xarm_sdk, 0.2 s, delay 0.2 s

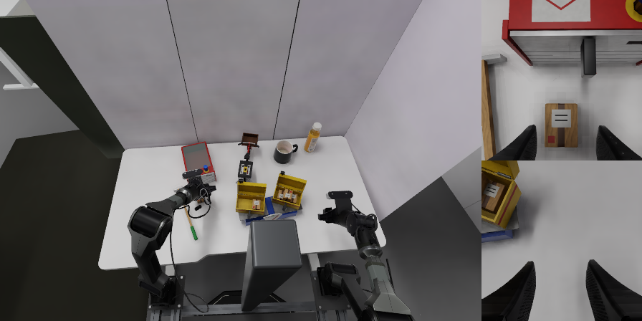R 212 -325 177, 52 2 -86, 3 -100 -1, 40. L 368 194 71, 39 9 -92, 22 -97 0, 46. Camera -127 34 1072, 55 -3 -84, -5 -100 0
right.set_servo_cartesian([212.4, -324.5, 176.6, -179.6, -31.2, 1.4])
right.set_gripper_position(343)
left.set_servo_cartesian([368.2, 193.6, 71.1, 179.8, -23.5, 13.1])
left.set_gripper_position(392)

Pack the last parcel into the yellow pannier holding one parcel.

right.set_servo_cartesian([212.4, -324.6, 176.6, -179.7, -31.1, 1.5])
right.set_gripper_position(339)
left.set_servo_cartesian([369.1, 198.7, 66.0, 179.9, -23.4, 13.7])
left.set_gripper_position(394)
